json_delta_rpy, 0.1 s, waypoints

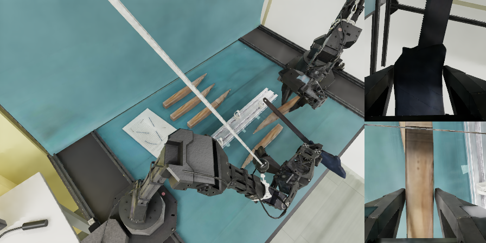R -77 -97 161, 4 29 -96, 99 -13 0, 27. L -230 -4 171, 5 -100 -8, 20 -7 98, 45. Camera -211 496 792, 42 -37 -83, -66 -75 0

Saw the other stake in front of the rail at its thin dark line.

{"right": {"position": {"x": 0.2, "y": 0.0, "z": 0.0}, "rotation": {"roll": 0.1, "pitch": 0.0, "yaw": 0.0}, "grip": 0.00}, "left": {"position": {"x": -21.0, "y": 10.4, "z": -6.9}, "rotation": {"roll": 0.8, "pitch": -0.6, "yaw": -1.7}, "grip": 0.00}}
